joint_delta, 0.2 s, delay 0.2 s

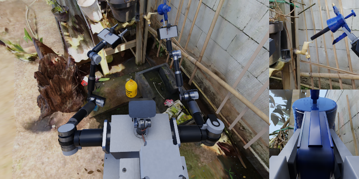R joints 159 -87 -100 -52 -5 -15 21, 849 -236 819, 70 16 69, 23 -97 -1, 21. L joints -141 -100 108 -102 -29 53 6, 718 100 819, 71 -69 17, -70 -72 0, 82. Camera -198 40 1450, 53 -2 -85, -4 -100 0

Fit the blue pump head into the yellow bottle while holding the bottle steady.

R535485514597492430493479 L502499501499502501499500
